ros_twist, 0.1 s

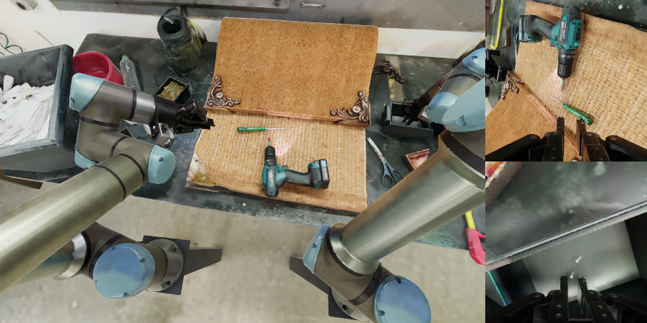R 603 -544 25, 11 -5 -99, 46 89 1, 14. L 412 175 218, 24 -66 -71, -25 66 -71, 16. Camera 85 3 767, 36 9 -93, 11 -99 -6

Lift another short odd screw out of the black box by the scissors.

right_twist: {linear: {x: 0.001, y: 0.000, z: -0.010}, angular: {x: 0.00, y: 0.00, z: 0.00}}
right_gripper: {position: 0.014}
left_twist: {linear: {x: 0.000, y: 0.000, z: 0.000}, angular: {x: 0.00, y: 0.00, z: 0.00}}
left_gripper: {position: 0.016}
